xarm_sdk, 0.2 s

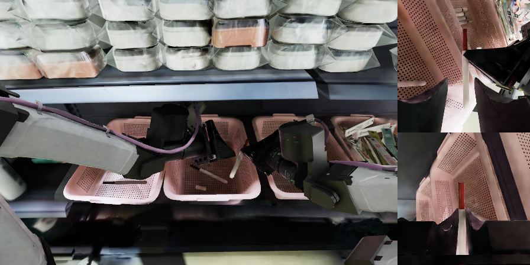R 300 -132 123, 90 23 -37, -18 -58 -79, 10. L 280 -69 133, 50 -80 -33, -44 -56 70, 38. Camera -94 5 532, 76 0 -65, -1 -100 -1
right.set_servo_cartesian([300.0, -131.9, 122.6, -115.3, -29.0, -63.0])
right.set_gripper_position(97)
left.set_servo_cartesian([279.7, -69.1, 132.8, 115.0, -39.1, 15.7])
left.set_gripper_position(372)

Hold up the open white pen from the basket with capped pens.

right.set_servo_cartesian([299.2, -126.3, 128.5, -114.6, -29.0, -61.7])
right.set_gripper_position(0)
left.set_servo_cartesian([279.6, -68.1, 131.8, 115.1, -39.1, 15.4])
left.set_gripper_position(369)
